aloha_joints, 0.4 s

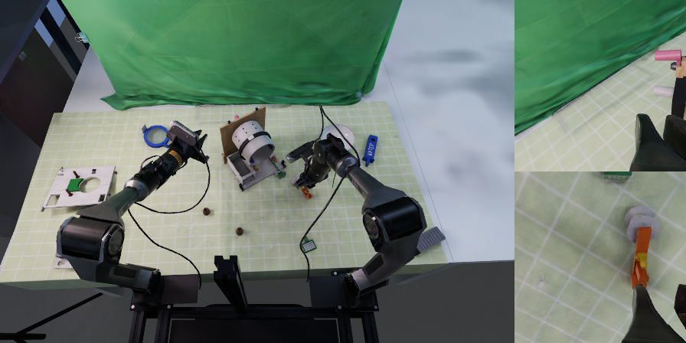R joints 18 97 -64 -2 52 -16, 303 -180 86, 7 5 -100, 58 -82 0, 26. L joints -11 85 -42 43 -26 -17, 413 167 184, 83 -43 -35, -52 -81 -26, 15. Camera -136 -10 934, 49 0 -87, 1 -100 0
[-0.196, 1.487, -0.729, 0.753, -0.448, -0.301, 0.16, 0.312, 1.685, -1.124, -0.042, 0.904, -0.271, 0.26]

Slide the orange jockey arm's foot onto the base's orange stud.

[-0.232, 1.315, -0.796, 0.715, -0.059, -0.395, 0.15, 0.328, 1.716, -1.136, -0.058, 0.926, -0.281, 0.27]
